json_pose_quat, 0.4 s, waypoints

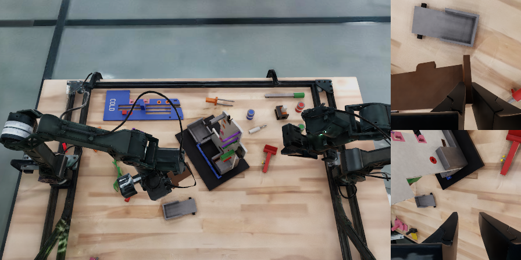R 9 -236 219, 2 58 -82, -3 -82 -58, 19. L -49 133 121, -11 -11 -99, -42 90 -6, 6. Camera -310 11 1041, 43 1 -90, 0 -100 -1
{"right": {"position": [0.009, -0.236, 0.219], "rotation": [0.303, -0.953, 0.019, -0.005], "gripper": 0.019}, "left": {"position": [-0.049, 0.133, 0.121], "rotation": [0.067, 0.214, -0.974, 0.044], "gripper": 0.006}}

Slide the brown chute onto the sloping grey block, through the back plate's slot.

{"right": {"position": [0.010, -0.236, 0.219], "rotation": [0.304, -0.953, 0.019, -0.005], "gripper": 0.020}, "left": {"position": [-0.032, 0.080, 0.103], "rotation": [0.054, 0.423, -0.895, 0.135], "gripper": 0.000}}
